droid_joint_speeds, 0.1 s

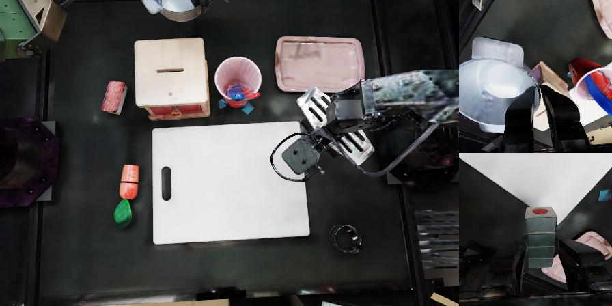R joints 0 -13 37 0 64 -39, 5 -201 119, 1 1 -100, 78 63 1, 36. L joints 31 41 -50 1 102 -16, 273 22 169, -3 3 -100, -67 -74 0, 4. Camera -118 -9 699, 17 -2 -99, -5 -100 1

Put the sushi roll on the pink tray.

[-1.15, -0.23, 0.23, -0.01, 0.00, -0.04, 0.61, -0.16, -0.57, 0.81, 0.01, -0.24, 0.02, 1.00]
